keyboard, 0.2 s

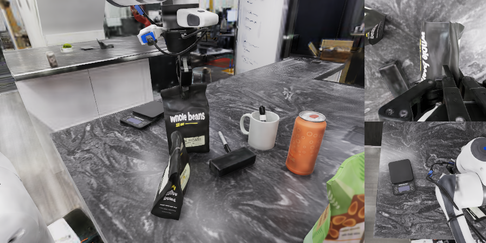R -3 209 569, 1 100 0, -13 0 99, 7. Camera 394, -2 46 89, 100 4 0

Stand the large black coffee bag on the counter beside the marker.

> a1 x7
